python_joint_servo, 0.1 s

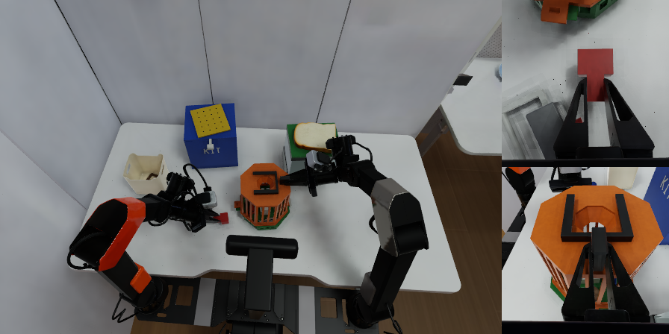R joints 17 108 -76 21 71 -52, 299 -72 186, -9 96 -27, 100 10 0, 12. L joints -21 93 -36 2 -36 46, 231 137 40, 14 -69 -71, -97 -23 3, 15. Camera -150 5 933, 55 3 -84, 6 -100 0
right.servo_j([0.291, 1.882, -1.319, 0.360, 1.237, -0.908])
right.gripper.move(0.012)
left.servo_j([-0.375, 1.628, -0.622, 0.038, -0.632, 0.795])
left.gripper.move(0.015)

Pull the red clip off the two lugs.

right.servo_j([0.316, 1.879, -1.305, 0.315, 1.230, -0.868])
right.gripper.move(0.000)
left.servo_j([-0.453, 1.504, -0.483, -0.097, -0.546, 0.647])
left.gripper.move(0.000)
